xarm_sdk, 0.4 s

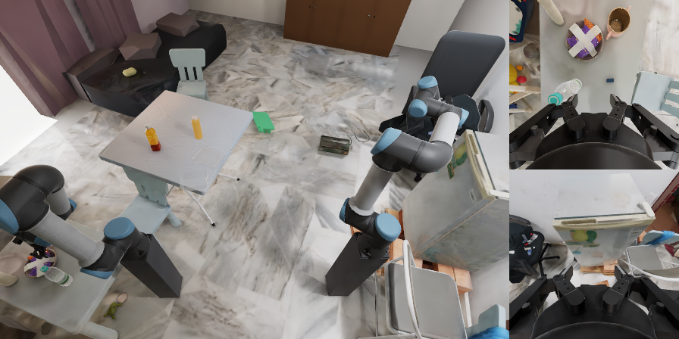R 474 -955 1107, -20 -54 -82, -94 34 0, 85. L 3 1037 728, 2 6 -100, 97 -23 0, 67. Camera -540 0 2066, 62 -1 -79, -1 -100 0
right.set_servo_cartesian([474.5, -955.3, 1107.4, 180.0, -35.3, -110.1])
right.set_gripper_position(846)
left.set_servo_cartesian([2.7, 1037.1, 727.9, 179.8, -3.7, 76.7])
left.set_gripper_position(672)

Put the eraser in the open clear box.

right.set_servo_cartesian([474.5, -955.3, 1107.3, 179.9, -35.3, -110.1])
right.set_gripper_position(848)
left.set_servo_cartesian([88.8, 1026.4, 644.8, 180.2, -0.2, 78.3])
left.set_gripper_position(805)
